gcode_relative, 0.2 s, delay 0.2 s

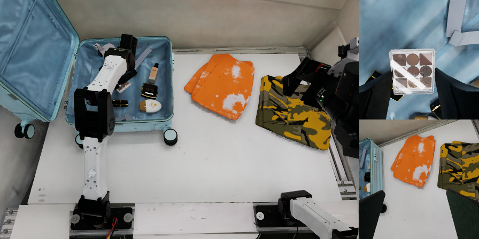R 255 -279 401, 94 3 -35, -9 -94 -32, 95. L 529 289 87, 42 46 -78, 72 -69 -2, 62. Camera -180 37 955, 51 1 -86, -1 -100 -1

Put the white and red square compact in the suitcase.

T2 G91 G1 X1.2 Y2.3 Z-6.7 A0.1 B0.0 C1.2 S22.1
